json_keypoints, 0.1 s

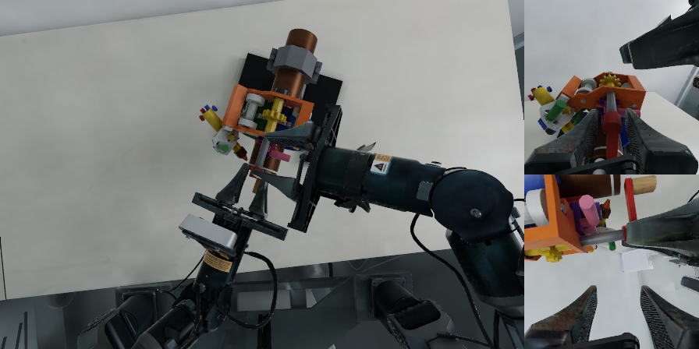R 328 -24 327, 27 84 -47, -92 37 14, 50. L 305 0 258, 91 -40 -7, -37 -90 22, 33. Camera 296 -17 696, 2 1 -100, -5 -100 -1
{"right": {"points": [296.0, -125.4, 383.2, 359.9, -37.4, 321.6, 295.6, -11.6, 331.5]}, "left": {"points": [195.7, 47.6, 266.9, 295.5, -24.2, 263.9, 315.4, 23.7, 252.0]}}

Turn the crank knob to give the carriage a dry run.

{"right": {"points": [296.0, -125.5, 383.2, 360.0, -37.6, 321.5, 295.6, -11.7, 331.4]}, "left": {"points": [192.1, 49.2, 266.8, 291.5, -23.2, 264.0, 311.9, 25.8, 251.8]}}
